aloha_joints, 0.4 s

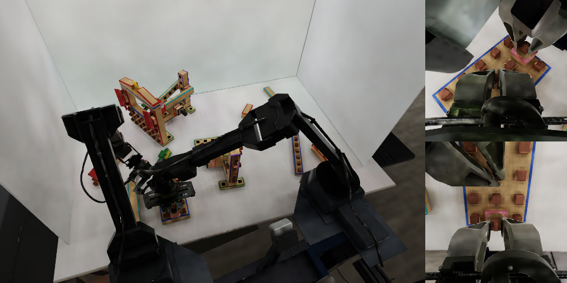R joints 70 41 -9 -1 58 76, 160 179 63, 0 -1 -100, -10 -99 1, 12. L joints -3 34 29 -32 70 -18, 224 174 57, -59 -47 -66, -63 78 0, 2. Camera -220 190 828, 60 -24 -76, -38 -92 -1
[-0.049, 0.598, 0.514, -0.562, 1.226, -0.321, 0.03, 1.219, 0.721, -0.160, -0.019, 1.010, 1.327, 0.18]

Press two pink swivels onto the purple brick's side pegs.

[-0.054, 0.608, 0.515, -0.542, 1.193, -0.329, 0.02, 1.220, 0.685, -0.167, -0.018, 1.014, 1.327, 0.00]
